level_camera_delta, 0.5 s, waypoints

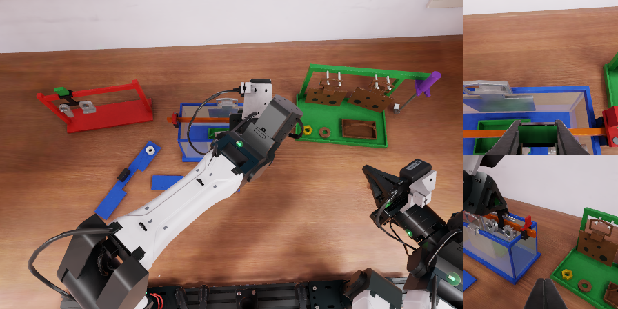R 259 545 172, -52 21 83, 85 0 53, 0. L 44 601 330, 1 62 79, 100 0 -1, 22. Camera 797, 0 94 35, 100 0 0

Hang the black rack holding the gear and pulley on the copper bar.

R500500500500500500500 L499511502500500500478
